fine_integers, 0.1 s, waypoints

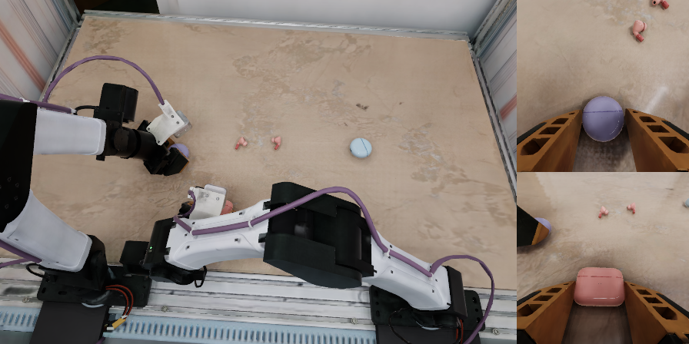R 163 102 14, 80 -17 -57, -20 -98 0, 60. L 298 208 18, 38 -46 -80, -75 -66 2, 49. Camera -125 8 716, 48 1 -87, 6 -100 2
16305,10177,1409,26937,-2779,14009,6040,29802,20814,1775,25066,-11120,8174,4924

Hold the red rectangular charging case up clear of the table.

16328,10116,1406,26952,-2704,13954,5640,29891,20819,1774,25034,-11147,8353,4435
